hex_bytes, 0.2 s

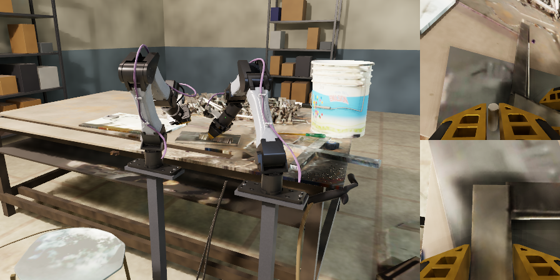R 15 419 1403, -53 81 25, 45 2 89, 34. L -109 354 1414, 33 54 77, 93 -34 -15, 7. Camera 454, 0 30 95, 100 0 0

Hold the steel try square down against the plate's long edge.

8B27E57637AD84C751FFF800800800800800800FFF
